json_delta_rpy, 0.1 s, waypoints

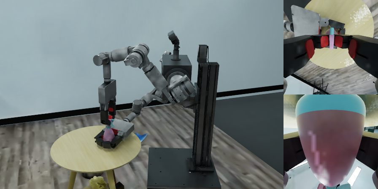R 563 313 34, 47 87 -17, -88 47 0, 0. L 514 229 155, 1 0 -100, 31 95 1, 2. Base. Camera 216 1917 983, 4 -94 -34, -100 -5 0

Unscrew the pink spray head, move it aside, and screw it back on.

{"right": {"position": {"x": 0.0, "y": 0.2, "z": 0.2}, "rotation": {"roll": 0.3, "pitch": -0.3, "yaw": -0.1}}, "left": {"position": {"x": -0.9, "y": 0.8, "z": 3.6}, "rotation": {"roll": 0.0, "pitch": -0.3, "yaw": -0.3}, "grip": 0.45}}
